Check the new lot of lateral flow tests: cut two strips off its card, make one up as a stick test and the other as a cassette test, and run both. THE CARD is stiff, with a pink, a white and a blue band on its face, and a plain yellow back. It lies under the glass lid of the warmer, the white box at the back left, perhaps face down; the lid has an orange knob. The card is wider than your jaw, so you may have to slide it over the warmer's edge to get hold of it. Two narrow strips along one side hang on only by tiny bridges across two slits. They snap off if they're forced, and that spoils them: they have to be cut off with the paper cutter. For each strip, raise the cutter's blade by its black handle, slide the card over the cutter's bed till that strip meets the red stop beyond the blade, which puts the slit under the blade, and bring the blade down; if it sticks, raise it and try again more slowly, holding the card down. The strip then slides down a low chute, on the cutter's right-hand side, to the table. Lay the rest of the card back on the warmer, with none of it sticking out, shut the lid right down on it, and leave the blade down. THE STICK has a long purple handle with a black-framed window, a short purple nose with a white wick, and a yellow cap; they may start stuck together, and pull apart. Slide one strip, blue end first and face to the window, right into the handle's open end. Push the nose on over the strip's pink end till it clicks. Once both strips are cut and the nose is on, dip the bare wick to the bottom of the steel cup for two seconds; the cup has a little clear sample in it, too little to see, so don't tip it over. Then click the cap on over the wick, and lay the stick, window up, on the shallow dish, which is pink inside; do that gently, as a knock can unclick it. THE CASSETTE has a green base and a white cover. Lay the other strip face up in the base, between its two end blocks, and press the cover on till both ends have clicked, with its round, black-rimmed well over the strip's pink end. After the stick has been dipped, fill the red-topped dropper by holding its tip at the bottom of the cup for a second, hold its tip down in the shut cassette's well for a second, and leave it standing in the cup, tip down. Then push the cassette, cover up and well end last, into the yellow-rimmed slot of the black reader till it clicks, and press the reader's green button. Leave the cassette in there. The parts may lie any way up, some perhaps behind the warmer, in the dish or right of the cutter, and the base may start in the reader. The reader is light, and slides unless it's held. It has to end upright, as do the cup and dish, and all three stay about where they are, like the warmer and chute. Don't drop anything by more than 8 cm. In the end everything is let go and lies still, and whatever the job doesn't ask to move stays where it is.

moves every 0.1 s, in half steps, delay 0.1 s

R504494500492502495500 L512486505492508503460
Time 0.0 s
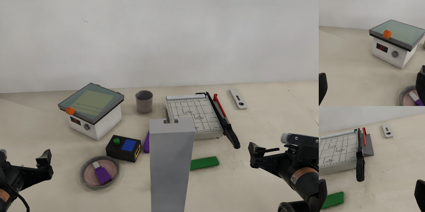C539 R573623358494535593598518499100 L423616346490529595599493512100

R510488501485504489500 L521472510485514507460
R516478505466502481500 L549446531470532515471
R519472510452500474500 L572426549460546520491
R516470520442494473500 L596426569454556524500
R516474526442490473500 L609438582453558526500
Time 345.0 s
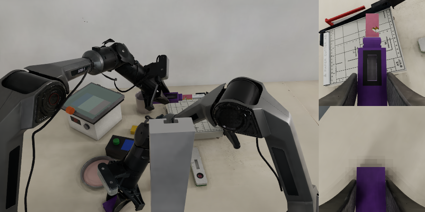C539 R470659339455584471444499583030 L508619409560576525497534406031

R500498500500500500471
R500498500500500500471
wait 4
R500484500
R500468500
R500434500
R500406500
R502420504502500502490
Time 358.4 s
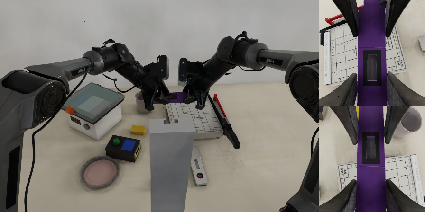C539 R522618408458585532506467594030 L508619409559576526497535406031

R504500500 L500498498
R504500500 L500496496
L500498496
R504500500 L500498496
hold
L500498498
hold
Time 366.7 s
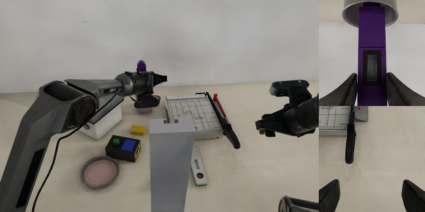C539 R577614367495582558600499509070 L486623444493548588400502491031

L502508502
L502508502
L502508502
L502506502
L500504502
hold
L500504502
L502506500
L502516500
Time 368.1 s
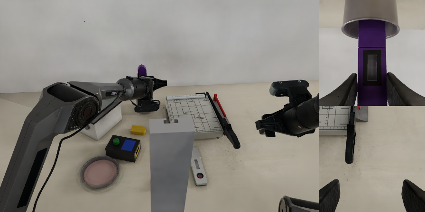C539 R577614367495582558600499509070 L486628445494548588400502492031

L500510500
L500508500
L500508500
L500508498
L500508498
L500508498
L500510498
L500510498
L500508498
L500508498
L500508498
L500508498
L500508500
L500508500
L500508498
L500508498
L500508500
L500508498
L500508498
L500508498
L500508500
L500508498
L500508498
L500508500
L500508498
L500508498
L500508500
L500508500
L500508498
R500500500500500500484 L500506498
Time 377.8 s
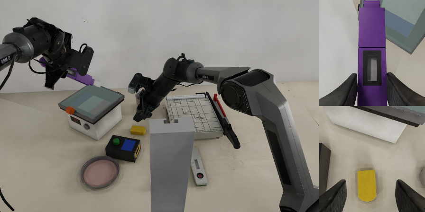C539 R482641414447584513522499598054 L428596413480574565481562424031

R495500493498490498500 L441506398505438440490
R501498492498494498500 L451510397507436440490
R503498492500494498500 L459512398507436440490
R503498492 L467516399509436441490
R503498492 L475518401509436441490
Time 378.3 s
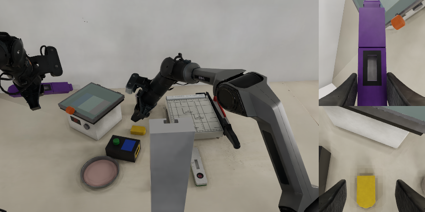C539 R481641414447584511519499598054 L415600388484580557545558432031

R503500492 L485520404511434443490
R503500492 L490524407511434443490
R503498492 L496528411513434443490
R505498492 L500530414513434443490
R505498492 L505532420513434445490
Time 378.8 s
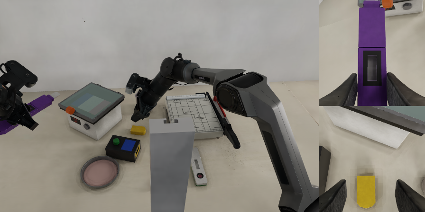C539 R481641414447584511518499598054 L412607368489583555587535465031

R505500492 L511534425515434445490
R505500492 L512532437514440451490
R503498492 L513530447514448455490
R505498492 L511520467511462469490
R505500492 L508512479508474477490
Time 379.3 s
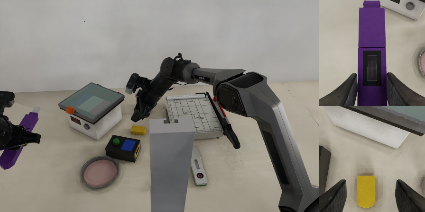C539 R481641414447584511518499598054 L415614354493582557600505504031

R505498492 L505502492505484488490
R505498492 L502498498505490494490
R505500492 L500496502504494496490
R503500492
R505500492 L498496502
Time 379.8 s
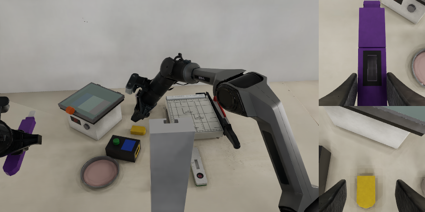C539 R481641414447584511518499598054 L415615353494582558599500510031

R505498492
R505498492
R505498492
R503500492
R503498492
R505498492
R503500492
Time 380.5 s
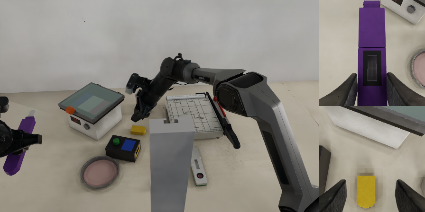C539 R481641414447584511518499598054 L416615353494581558599499511031

R503500492
R503498492
R505498492
R505500492
R503500492
R503498492
R503498494
R503498494
R503498494
R503498494
R503498494
R503498494
R503498494
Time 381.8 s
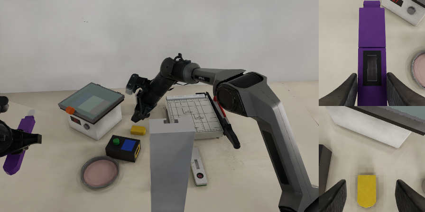C539 R481641414447584510517499598054 L415614353494581559599500511031

R502498496
R502496498
R500508498
R500520496
R501548494
R498570496
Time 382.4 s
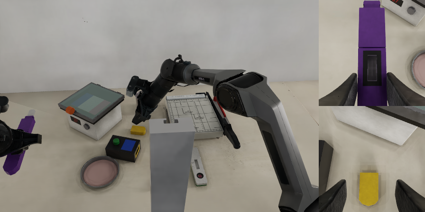C539 R481644413448585509516499599054 L415614353494581559599500511031

R496574498
R496570498
R496552500
R494536501
R496522504
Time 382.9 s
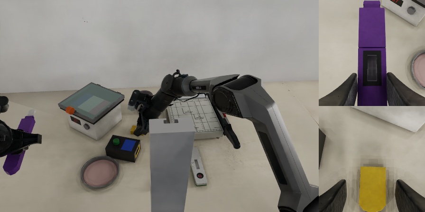C539 R482656412448585509515499599054 L415614353494581559599500511031

R496516504
R496512502
R498508502
R498506500
R498506500
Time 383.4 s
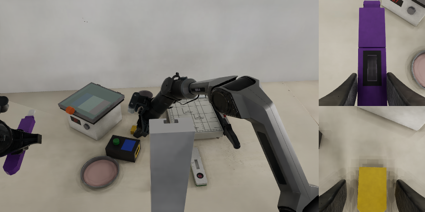C539 R482658412448585509515499599054 L415614353494581559599500511031

R498506502
R498504502
R498504502
R498504502
R498504502
R498504502
R498504502
R498504500
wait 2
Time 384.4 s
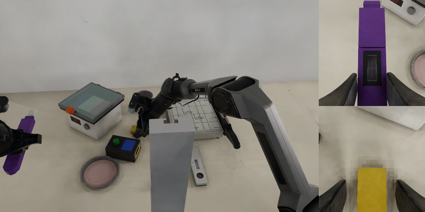C539 R481658412447584510516499599054 L415614353494581559599500511031

hold
R500502500498500500460
R500502500498500500460
R500500500498500500461
R500498500498502500471
R500498500498500500471
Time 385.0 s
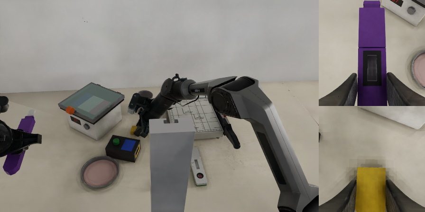C539 R481659412447584510516499599030 L415614353494581559599500511031

R500498500500500500471
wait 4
R500484500 L512506501500510502490
R500470500 L524512500498520502490
R501434488500494498490 L548524500496542502490
R500400480505486494490 L570534500494560501490
R514396439509466487490 L587540498490572501490
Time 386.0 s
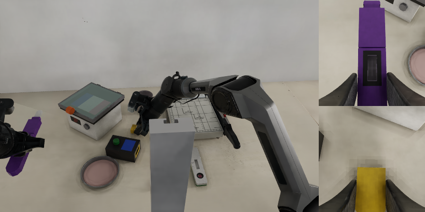C539 R481655411448585509516499599030 L419616353500580560600502498031

R531410404512448481490 L595546495488576501490
R561446379504444480490 L597548491486578501490
R584476371498446480490 L595550491486578501490
R594490368491456487490 L595548489486576501490
R594490368486464497490 L595548489486576501490
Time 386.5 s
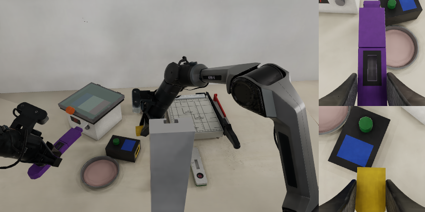C539 R490641391456589495485497599030 L436623354526583549586504449031

R567474376487472511490 L593546488486576501490
R537458381486480521490 L589544490488576501490
R500460414490488519490 L579536495492568501490
R477472444495494514490 L570530498494560501490
R472484471497496508490 L552520499494542501490
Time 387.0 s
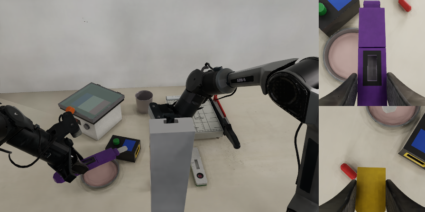C539 R500636368452586481470504595030 L453633351543587523550498413031

R477490484 L536514497494530499490
R486494495 L522508498496516500490
R492494499 L514504497496510498490
R494494501 L510502497496506498490
R496494502 L508500497496504498490
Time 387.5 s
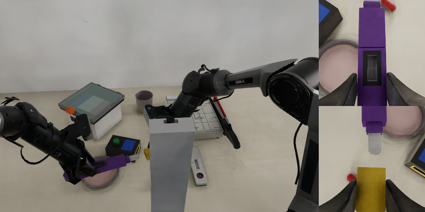C539 R497635365451585479467504594030 L458635352546588516536498407031

R496494502 L506500497
R496494502 L506500497
R496494504 L506500497
R498494502 L506500497
R498494502 L506500497
R498496504 L504502498
R498494504 L504502496
R498494504 L504502496
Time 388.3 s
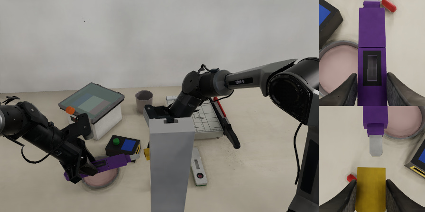C539 R497635365451585479467504594030 L458635352546588515536498407031

R498496504 L502500496
R498496502 L502500496
R498496504 L502500496
R498496504 L502500496
R498496502 L502500496
R498496502 L502500496
R498496504 L502500496
R498496502 L502500496
R498496502
R498496502
